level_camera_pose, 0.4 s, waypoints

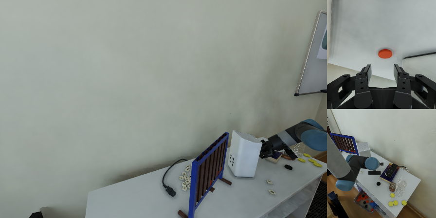R 502 449 633, -64 71 29, -41 0 -91, 41. Camera 503, 0 28 96, 100 0 0
R625612408436571529459500409041

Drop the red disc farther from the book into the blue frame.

R621620409436571529459500409041
